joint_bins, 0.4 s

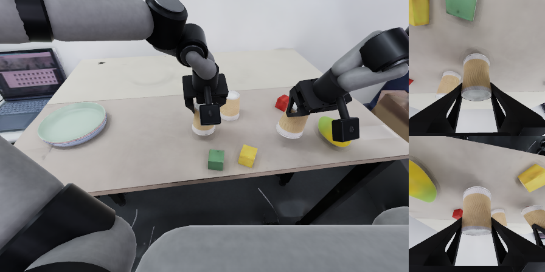R joints 36 113 83 -130 -7 -60 -56, 429 -179 119, 41 11 -90, -26 97 0, 53. L joints 36 148 85 -121 22 -24 -68, 465 63 101, 26 4 -97, -12 99 1, 52. Torso joints 471. Base. Camera 65 61 406, 70 0 -72, 0 -100 0

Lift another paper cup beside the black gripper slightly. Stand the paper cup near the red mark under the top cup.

121 128 128 132 137 124 123 145 129 145 129 138 135 148 128 141 128 128 128 128
